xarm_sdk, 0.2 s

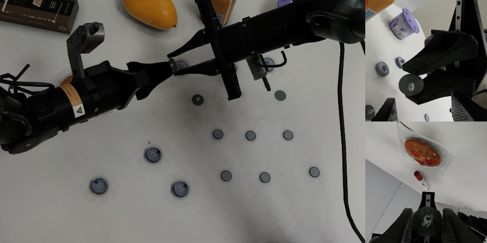R 355 -66 117, -8 84 -53, -80 -38 -47, 22. L 328 -29 129, 52 -82 -25, -28 -43 86, 41. Camera 3 -6 708, 39 -10 -92, -1 -99 10
right.set_servo_cartesian([354.8, -66.0, 116.9, -138.7, 44.8, -33.1])
right.set_gripper_position(186)
left.set_servo_cartesian([328.2, -28.6, 129.4, 106.0, -26.8, 24.8])
left.set_gripper_position(353)

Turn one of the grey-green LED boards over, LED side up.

right.set_servo_cartesian([348.0, -64.3, 118.7, -138.6, 46.7, -32.4])
right.set_gripper_position(140)
left.set_servo_cartesian([329.1, -30.6, 121.9, 107.1, -26.5, 24.6])
left.set_gripper_position(342)
